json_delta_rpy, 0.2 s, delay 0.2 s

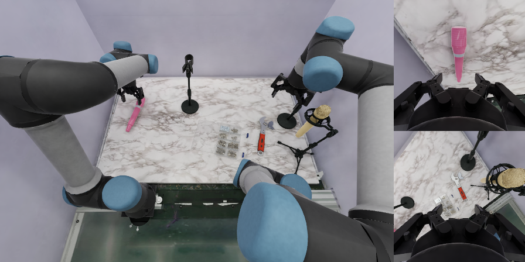R 327 -310 321, 1 0 -100, -67 -74 0, 85. L 498 400 107, -38 9 -92, -24 -97 0, 85. Camera -105 45 851, 49 -1 -87, -1 -100 0

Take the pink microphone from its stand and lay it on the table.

{"left": {"position": {"x": 0.3, "y": 0.0, "z": 0.3}}}
